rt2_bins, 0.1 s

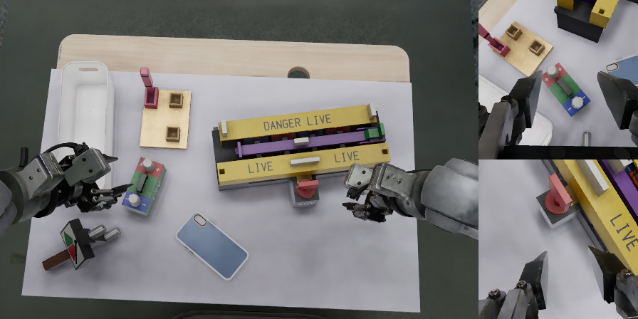R 344 -152 147, 19 34 -92, 96 -26 10, 41. L 349 257 226, 38 -47 -80, -82 -56 -7, 52. Camera 108 43 1230, 26 1 -97, 4 -100 0

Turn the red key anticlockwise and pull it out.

0 131 139 128 120 134 144 181 133 109 121 134 133 114 155
